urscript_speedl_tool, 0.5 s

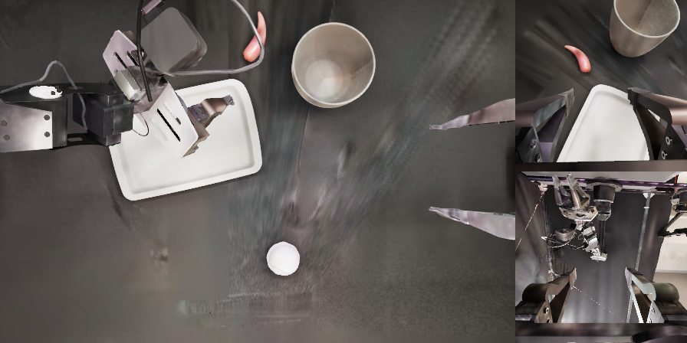R 166 438 9, -100 4 0, 1 5 -100, 68. L -57 610 121, 57 77 30, 59 -13 -80, 57. Camera 719, 0 100 2, 100 0 0

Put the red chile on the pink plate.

speedl(in_tool([0.000, 0.000, 0.000, 0.00, 0.00, 0.00]), a=5) # right
rq_move(0) # right
speedl(in_tool([0.008, -0.021, 0.104, 0.33, -0.06, -0.14]), a=5) # left
rq_move(45) # left
